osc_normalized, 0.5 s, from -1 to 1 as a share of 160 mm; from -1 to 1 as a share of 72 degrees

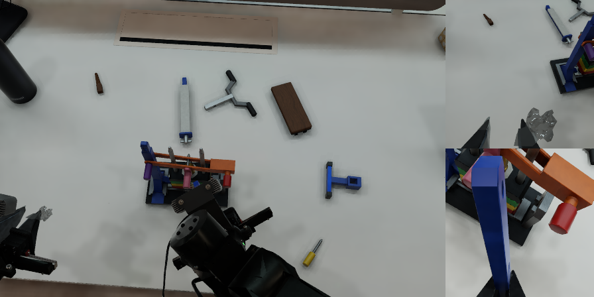R 326 15 103, 64 14 -76, 46 -85 23, 8. L 287 286 209, 80 -14 -58, -18 -98 0, 22. Camera 149 0 765, 42 2 -91, 5 -100 0

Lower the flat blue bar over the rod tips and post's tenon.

[0.154, 0.320, 0.283, 0.514, -0.113, -0.269, 1.00, 0.000, 0.000, 0.000, 0.000, 0.000, 0.000, 0.49]
